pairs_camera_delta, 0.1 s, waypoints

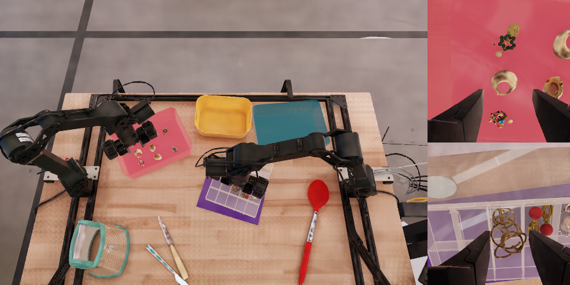R 77 144 1031, -1 42 91, 92 37 -16, 30. L -276 21 1095, 0 40 91, 87 -46 20, 40. Camera 1052, 0 -41 -91

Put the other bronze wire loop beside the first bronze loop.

R: position x=+0 y=+1 z=+2 rotation rx=+0.1 ry=+0.1 rz=-0.1 grip=-7 | L: position x=+1 y=+0 z=-1 rotation rx=+0.0 ry=+0.2 rz=+0.1 grip=+1
